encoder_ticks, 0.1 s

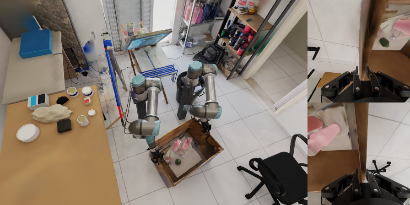R joints -113 13 114 -253 -69 -26, -465 -333 -383, -65 -12 -75, 18 -98 0, 27. L joints 248 -1 106 -227 -70 -30, -583 275 -366, -59 -14 -80, 23 -97 0, 30. Camera -933 462 1247, 53 -19 -82, -33 -94 0
767,2193,3342,-825,1261,1749,27,4868,2040,3251,-533,1256,1712,30

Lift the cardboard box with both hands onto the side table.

767,2194,3339,-825,1262,1749,0,4868,2045,3250,-535,1256,1711,0
